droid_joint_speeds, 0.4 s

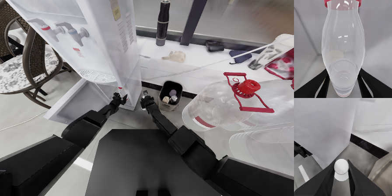R joints -8 -2 39 -71 -7 -14 18, 552 52 204, 80 35 -49, 40 -92 0, 30. L joints 25 -16 -31 22 18 -18 40, 628 246 135, 92 -36 -16, -36 -93 -1, 60. Torso joints 319. Base. Camera 218 24 782, 50 1 -87, 0 -100 0

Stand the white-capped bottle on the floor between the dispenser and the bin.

[-0.01, 0.00, 0.01, 0.00, -0.01, 0.00, 0.00, 1.00, 0.01, 0.00, 0.00, 0.00, 0.00, 0.00, 0.00, 0.80, 0.000, 0.000, 0.000, 0.002]
